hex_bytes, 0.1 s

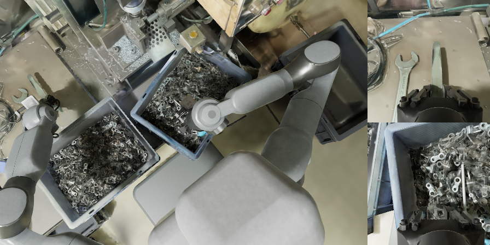R -7 1125 207, -27 96 5, 66 15 73, 34. L -563 1176 332, -38 78 49, 78 0 62, 25. Camera 1252, 0 98 19, 100 0 0

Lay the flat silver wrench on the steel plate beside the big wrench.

8127FE8528038117FF9C97DA7FA84F80080D7FCFFF
